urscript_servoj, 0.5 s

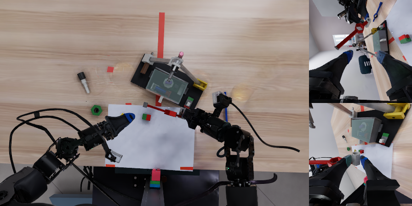R joints -3 19 -2 94 69 -10 -64, 274 -72 133, 36 68 -64, -14 -63 -76, 22. L joints -16 -64 65 93 43 29 -21, 248 89 180, 47 -85 -23, -12 19 -97, 63. Camera 222 20 1209, 7 0 -100, 4 -100 0
servoj([-0.0455, 0.3350, -0.0294, 1.6396, 1.2054, -0.1709, -1.1187]) # right
rq_move(195) # right
servoj([-0.2792, -1.1138, 1.1354, 1.6218, 0.7535, 0.5100, -0.3724]) # left
rq_move(83) # left

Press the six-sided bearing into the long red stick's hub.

servoj([0.0364, 0.5189, 0.0516, 1.5104, 1.2883, -0.0125, -1.2654]) # right
rq_move(255) # right
servoj([-0.1504, -1.0572, 1.0530, 1.4646, 0.5015, 0.5152, -0.5474]) # left
rq_move(80) # left
